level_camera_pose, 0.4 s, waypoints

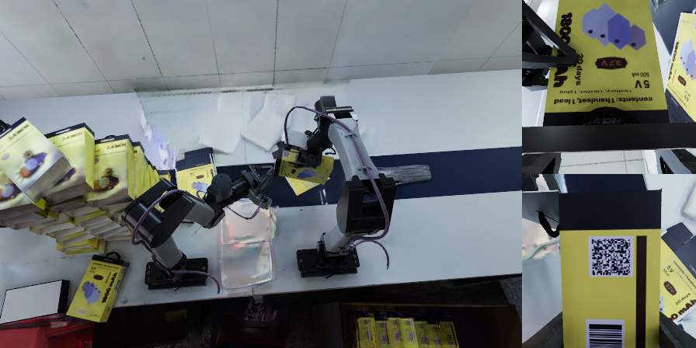R 117 767 450, -41 91 5, 20 3 98, 44. L 19 801 413, 84 10 54, -9 100 -4, 61. Camera 968, -1 89 46, 100 1 0
R529692362459591505520503598044 L505700353584510554491600496061

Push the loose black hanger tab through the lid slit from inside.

R529692363458591505519503598033 L505699354584508554492600496056
